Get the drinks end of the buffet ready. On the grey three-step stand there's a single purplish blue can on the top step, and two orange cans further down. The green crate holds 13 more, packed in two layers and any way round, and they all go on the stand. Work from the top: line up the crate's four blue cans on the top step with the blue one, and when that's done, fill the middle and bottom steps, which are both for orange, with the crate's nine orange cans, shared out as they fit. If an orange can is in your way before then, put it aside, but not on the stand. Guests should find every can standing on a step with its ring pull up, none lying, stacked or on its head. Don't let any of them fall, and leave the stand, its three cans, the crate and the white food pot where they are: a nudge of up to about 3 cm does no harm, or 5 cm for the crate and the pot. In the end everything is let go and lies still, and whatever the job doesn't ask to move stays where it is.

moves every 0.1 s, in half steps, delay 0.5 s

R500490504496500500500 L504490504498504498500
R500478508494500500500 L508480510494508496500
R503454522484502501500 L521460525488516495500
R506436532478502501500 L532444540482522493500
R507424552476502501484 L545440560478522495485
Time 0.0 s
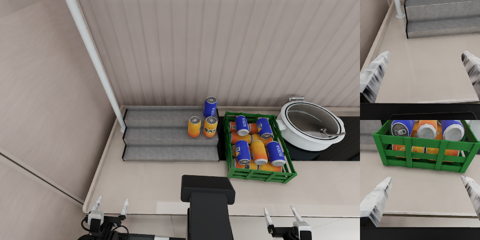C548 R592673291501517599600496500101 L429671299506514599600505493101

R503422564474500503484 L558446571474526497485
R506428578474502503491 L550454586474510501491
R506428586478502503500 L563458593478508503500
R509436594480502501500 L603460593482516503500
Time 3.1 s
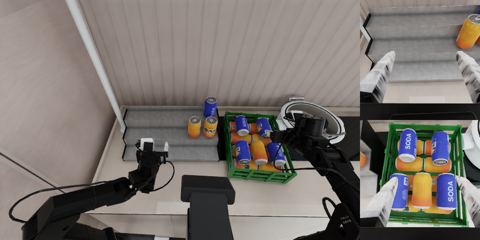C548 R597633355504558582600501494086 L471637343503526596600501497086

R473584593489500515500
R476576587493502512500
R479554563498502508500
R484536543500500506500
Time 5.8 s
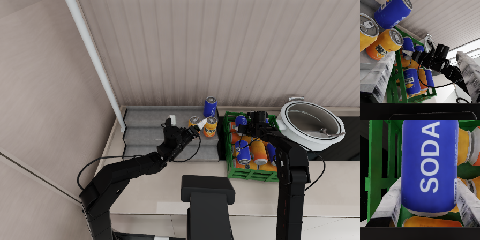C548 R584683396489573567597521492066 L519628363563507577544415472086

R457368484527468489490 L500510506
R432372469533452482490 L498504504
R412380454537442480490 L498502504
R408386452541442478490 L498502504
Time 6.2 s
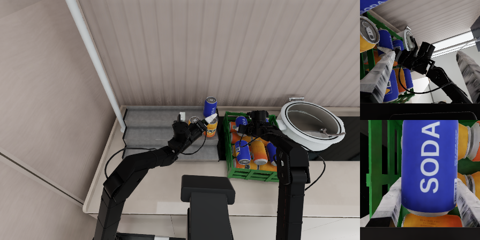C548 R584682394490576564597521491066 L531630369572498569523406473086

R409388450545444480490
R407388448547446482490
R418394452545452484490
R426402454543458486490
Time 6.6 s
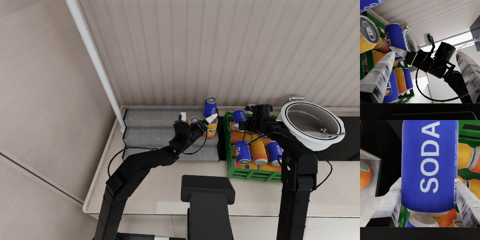C548 R574663389480570569598511517066 L531631370573498569522406473086

R448424468534470492490
R465444478524480497490
R486462493516492499490
R496470498510498502490
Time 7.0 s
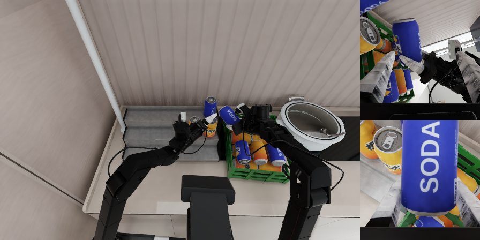C548 R556647379462557573583487554066 L531631370572498569523406473086

R500472500510500502490
R500470502510500502490
R500470502510500502490
R500470502510500502490
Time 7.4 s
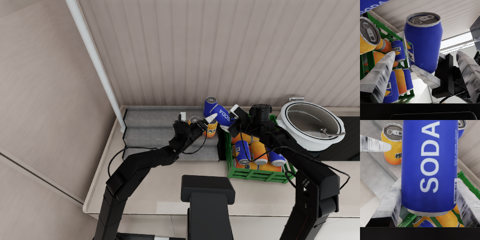C548 R547638373451549572570473566066 L531631370572498569523406473086

R502476502508500502490
R500484500
R502492500
hold
hold
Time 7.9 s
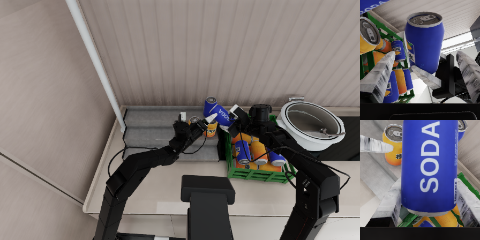C548 R546637373450548572570472566066 L531631370572498569522406473086

hold
hold
L508498506
L517494513
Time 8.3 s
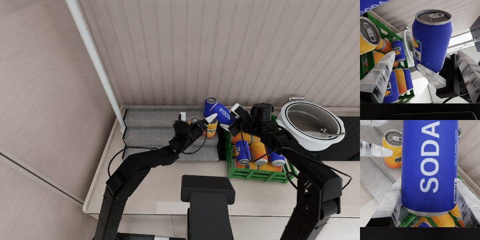C548 R546635373450546574570471565066 L531631370572498569522406473086

L533488526498502502500
L546486536498504502500
L552492542
L552506544
L542520534
L529526523
L517522511496502502460
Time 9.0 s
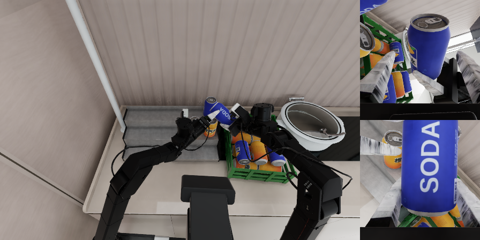C548 R546635373450545574570470565066 L535628374573498569522406473086

L508512504498502502460
L504504500500500502460
L502502500500500502460
L502502500500500500460
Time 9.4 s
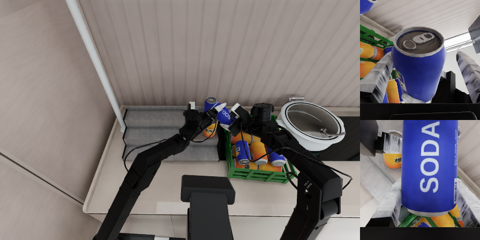C548 R546635373450545574570470565066 L542625380573497568522406473086

L502504498500500500460
hold
hold
R498510502498500500520 L496484496
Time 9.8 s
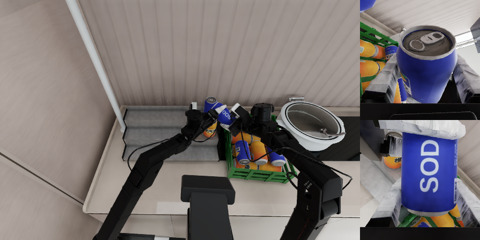C548 R547635373450545574570470565066 L543627381574498567522406474066

R496516504498500500520 L492464494502500498490
R508512490498500500518 L490454494504500496490
R521520469490500496500 L488424493511498487490
R536516458488504497500 L470424503522496497490
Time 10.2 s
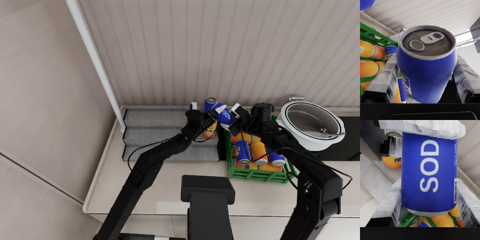C548 R547635373450545574570470565066 L543627381574498567522406473066

R550508456486506497500 L457436516528494509490
R574542488474522499500 L420442542542488532490
R593576525464538500500 L391442563554484549490
R611604553456548500500 L370436576563482557490
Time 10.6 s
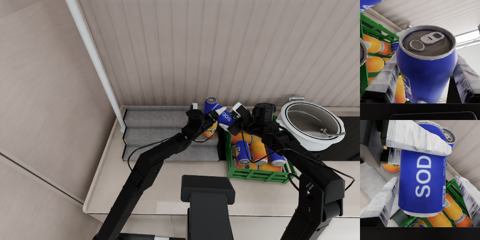C548 R547632373449542576570469564085 L544630381574504567526406477066

R619616560454552500500 L364432579569480561490
R627610560458554502500 L386450578565482561490
R629606554462554504500 L410470578561484561490
R631604550466554504500 L464504574548488544490
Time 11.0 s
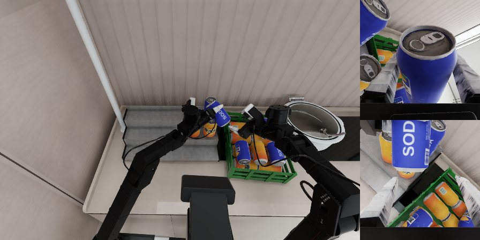C548 R558630368456545577576473559085 L536627385572506569546420460066

R630604546470554503500 L509538568533492526490
R624598540474550503500 L534556544517498511490
R616596532478546503500 L539560526506500502490
R583576522484534501500 L524528509
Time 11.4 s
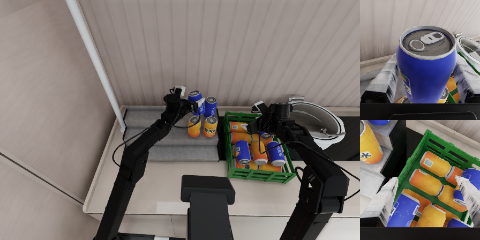C548 R578644378478560577591486538085 L517624399563508577575466443066

R555562511486522501500 L512488497508502496490
R524546499488510503500 L502458494512502493490
R510532494490504502500 L496446494514500493490
R506528490490502500500 L496448494512500493490
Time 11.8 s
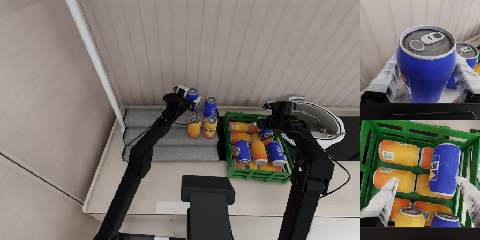C548 R605659389505571570600493500085 L514633411557506582582500443066

R504528490490502500500 L496450494512500493490
R502528490490502500500 L496458494510500494490
R502528492490500500500 L498474496506500496490
R502522492492500500500 L500492498
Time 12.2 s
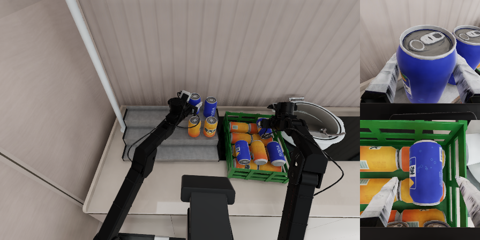C548 R614666393513573567599493488085 L517640413557509582582500443066

R502516496
R500510498
R500506498
hold
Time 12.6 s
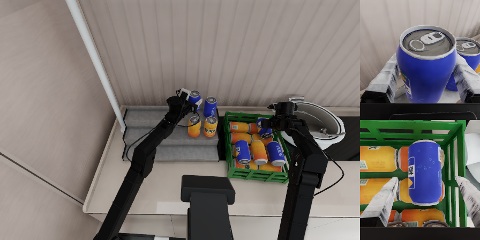C548 R614666392514573567599493488085 L516634412557503582582501443066

hold
hold
hold
R502514500 L502516500498502500490
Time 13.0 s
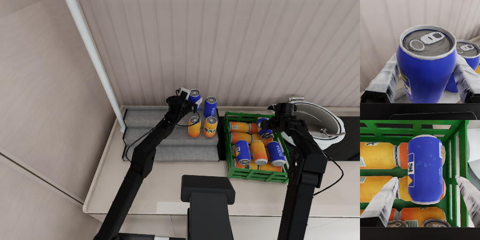C548 R615668392513575565599493488085 L516633412557502582582501443066

R504528498500498502500 L502528500496504500490
R506556496498496502500 L502550498494506502490
R508574496498494502500 L500558498494506502490
R506566496 L496550498494504502490
R504546496 L494536500
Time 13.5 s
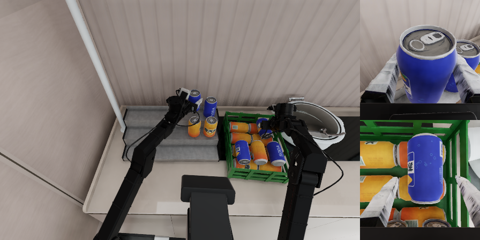C548 R615669392513575564599493488085 L517634412557503582582501443066

R500520500502498500460 L492510502
R498506502502498500460 L492504502
R498498502502500500460 L492504502
R500496502502500500460 L492504504
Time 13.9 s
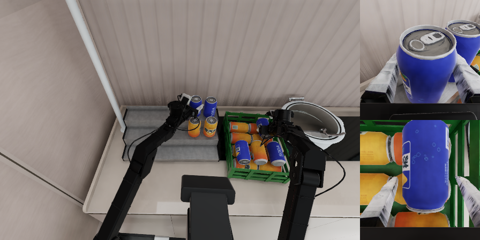C548 R616680391512576564599493490085 L519644411561507579579499439066

R500496502502500500460 L494504504
R500496502500500500460 L494504504
R500496502 L494510502498498502517
L496516502498498502517
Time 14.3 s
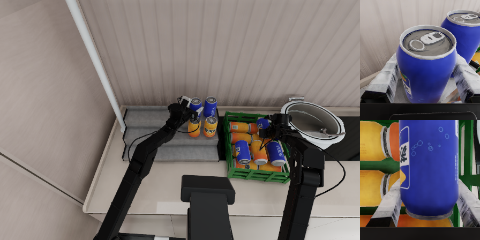C548 R616684391511576564599494491066 L519646410562506578579499438066

R500466500504500500490 L494516494498500502515
R498434500 L489528489
R480400493508496502490 L474528469494500504500
R464374494514494505490 L464520454494500504500
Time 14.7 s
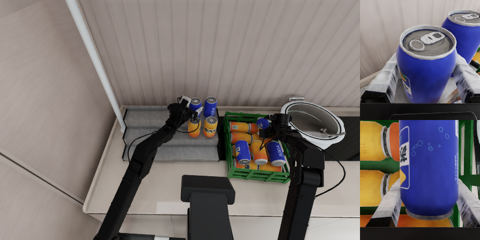C548 R616684391511576564599494491066 L519646410562507578579499438066

R421382472511488515490 L467502432505504512500
R384398456509480526490 L474486419517508519500
R363418441503474528490 L509478403542520536508
R363428435499476528490 L541480394563530551508
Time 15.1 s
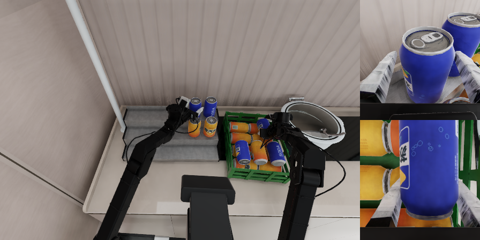C548 R616681389510579561599494491066 L517646409561504579579499439082

R362438431497474528490 L573498394571534553505
R360444427497470530490 L587514402573536553500
R368452426495472528490 L596536409575534550500
R376458428493472526490 L600552415576532546500
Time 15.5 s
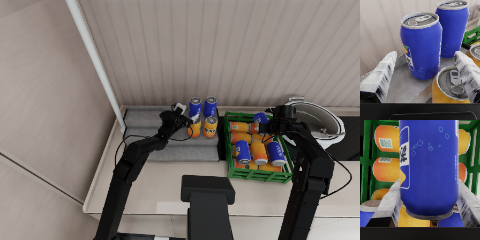C548 R600664382496578563600507499066 L511645398564503577576515437083

R409468446495478518490 L600570423570530539500
R438476463499484512490 L597580429562528535500
R471482483502492508490 L576578452539520524500
R488484495504496504490 L557564469521514515500
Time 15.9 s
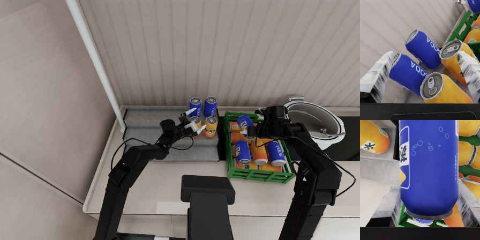C548 R574656369470578556595526514066 L523639379580490559547573450089

R494482500 L533548486506508510500
R496482502 L518538495496504508500
R496482502504498504490 L510532498494502506500
R496484500 L508528498496500506500
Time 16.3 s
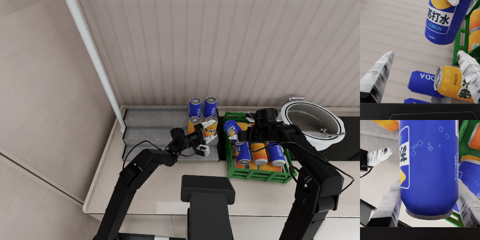C548 R559653359456577546590537524066 L539645365591484537520598492089

R496488502 L506526496496500504500
R498492502 L506526496494502504500
R500494502 L506522498494502504500
R500496500 L504514500
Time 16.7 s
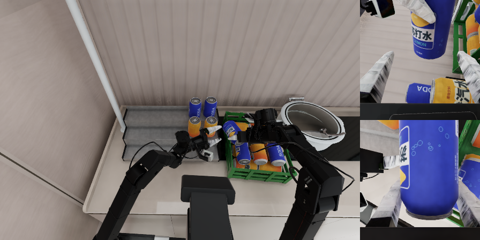C548 R558653359455576546589538524066 L544648362593485532516599499089

L502508500
hold
hold
hold
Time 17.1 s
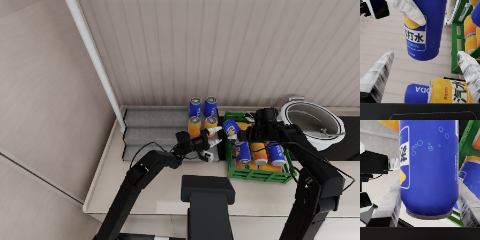C548 R557651359454575547589539525066 L544650362594486532515599499089

hold
L510496504
L520490509
L543480516504504500500
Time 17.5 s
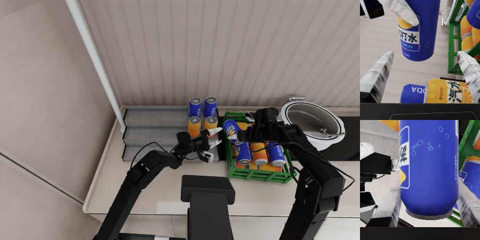C548 R557651359454575547589539526066 L545651362594487532514599497089

L557474521506504502500
L563482523
L565494519
L551506514
L536512506
L518514503498502502460
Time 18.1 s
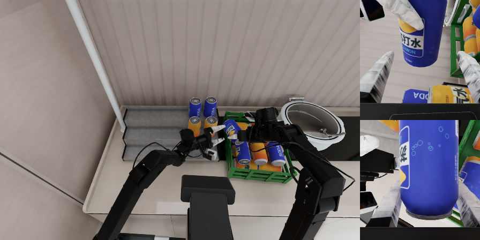C548 R557651359453575547588539526066 L549648364594487531514599498089

L508508502500500500460
L502504502500500500460
L500502500500500500460
L500502500500500500460
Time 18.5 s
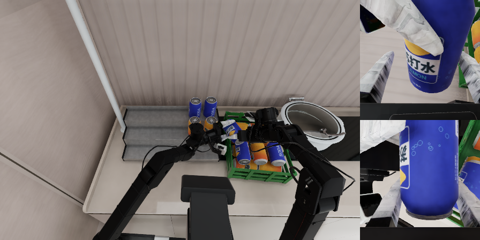C548 R557651359453575547588539526066 L559645367595487530514599499089

L500502500500500500460
hold
hold
R498506500500500500521 L496484500502500498490
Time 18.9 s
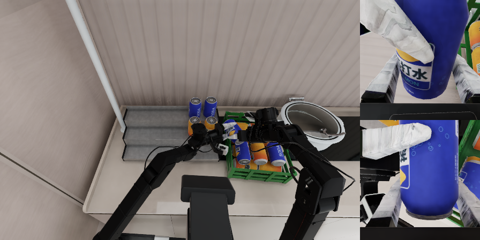C548 R557651359453575547589539526066 L561646368595487530514599498065

R498512502500500500521 L494464498504500496490
R508502494498500498518 L492454498504500496490
R519504479490502496500 L490432496510498492490
R535488470490502496500 L474418503505494486490
R544474466494504494500 L461418512499492482490
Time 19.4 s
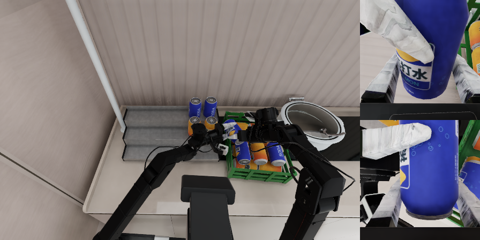C548 R557651359453575547588539526067 L561646368595487530514599498065

R575504476489514485489 L427406528489484475490
R599544487485520475489 L400394541480476469490
R636582495478530463492 L368376552474470461490
R644602493470530461500 L350346551478466453490
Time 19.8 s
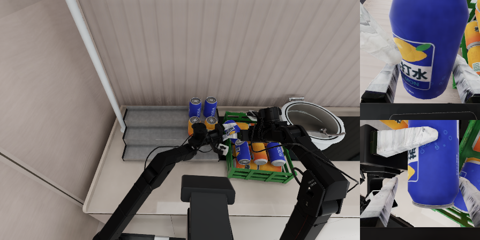C548 R559647357453574548588539527085 L561647368595490530512599496065

R642592489472528463500 L348356541472468451490
R642586487474528465500 L352376535464470450490
R633582485474526467500 L354396537457470446490
R623578486475524471500 L358408539453468442490
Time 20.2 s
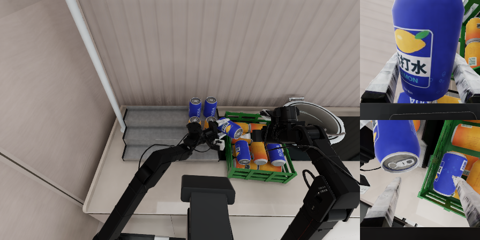C548 R573645354464578552593530519075 L551642373590487542523595479066

R586566488479516481500 L364436549451466438490
R554556489485510489500 L372458552449464438490
R524538491488504495500 L399504561455466446490
R511526489490502498500 L423538568462470454490
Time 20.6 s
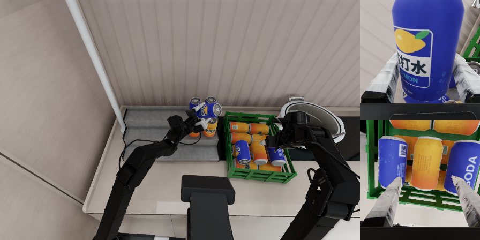C548 R600658353495589546600506499074 L526628384573481566556573460066

R506520490492502500500 L455568566476480469490
R504520490492502500500 L477592563485488485490
R504520490490502498500 L490580547494494492490
R504518490490502498500 L495558530
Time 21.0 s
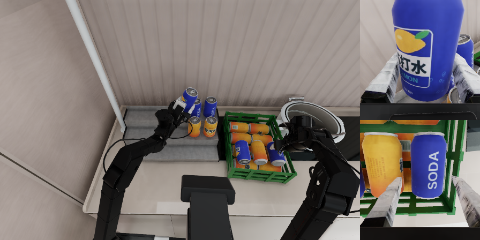C548 R615667353509592539599494490074 L503626395547490588586525456066

R502514492494500500500 L495512514504498496490
R500510496 L494482506506498496490
R500506498 L494464500510498496490
L494456500510498494490
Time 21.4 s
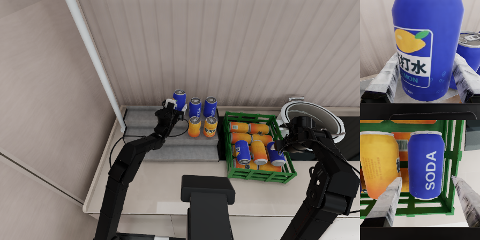C548 R616667353510592539599494489074 L495641406535500594594501465066

L496458498510500494490
L496460498510500496490
L496464498508500496490
L496474498506500498490
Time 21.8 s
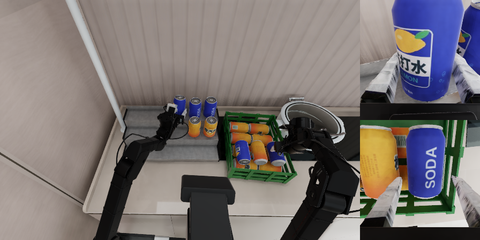C548 R616669352510593536599493489074 L495651409534504594594501466066

L496486500
L498496500
hold
hold
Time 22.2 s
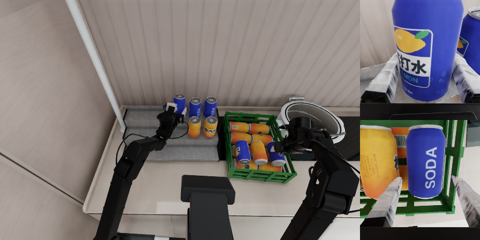C548 R616669352510593536599493489074 L495649409534502594594500466066

hold
R502518500498498502500 L502508502504498498490
R506536498496498506500 L502514502508494498490
R508558496496498506500 L502530502518488495490
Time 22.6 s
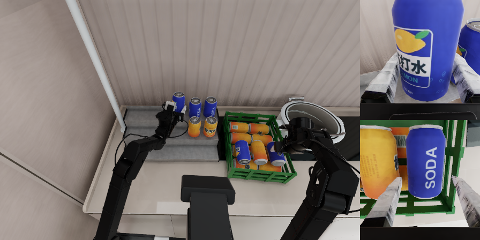C548 R616669352510593536599493489074 L495646409533499594594500467066

R508570496496498504500 L502546500526484493490
R504560494 L510562504522488493490
R502544494 L516574509514492497490
R500520496500500502460 L515570515504496500490
R500506498500500502460 L513556517
R502500500500502500460 L509534512
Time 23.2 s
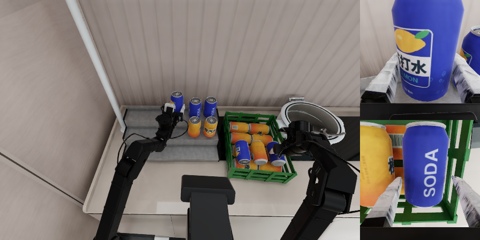C548 R617676352508593535599495491074 L492644410526485595596499473066

R502498500500502500460 L504516506
R500474498502500500460 L500512502498500500515
R500450498 L500516500498500500515
R498416500506500498490 L497506486498500500513
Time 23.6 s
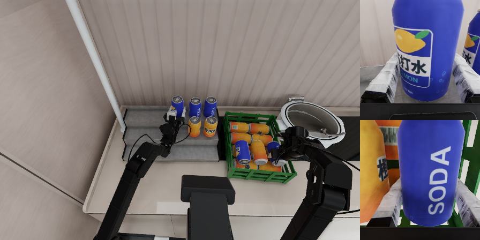C548 R617684351506594534600497492065 L494652411521475595598499478066

R496388510514498497490 L499512476494500504500
R463388518524484499490 L494494452492500504500
R429398523532470500490 L491474432492500504500
R389414529538456504490 L510454419486518493511
